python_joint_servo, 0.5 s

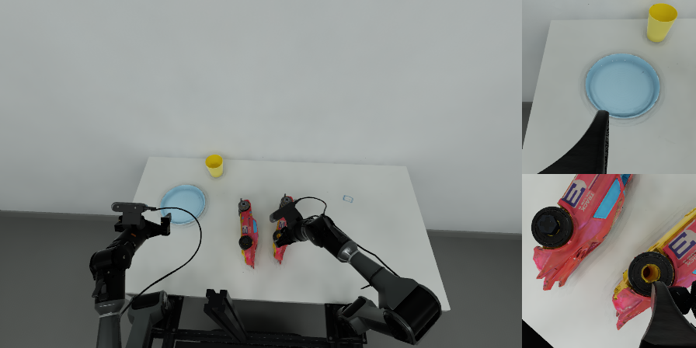R joints 40 76 -50 4 42 -4, 233 -98 171, 35 31 -88, 63 -77 -2, 20. L joints 14 38 -43 -17 49 19, 219 306 275, 79 0 -62, -1 -100 -1, 90. Camera -134 -39 1023, 57 3 -82, 5 -100 -1
right.servo_j([0.691, 1.325, -0.877, 0.063, 0.735, -0.064])
right.gripper.move(0.020)
left.servo_j([0.250, 0.672, -0.748, -0.291, 0.856, 0.328])
left.gripper.move(0.090)

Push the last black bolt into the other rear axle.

right.servo_j([0.632, 1.245, -0.873, 0.108, 0.788, -0.137])
right.gripper.move(0.008)
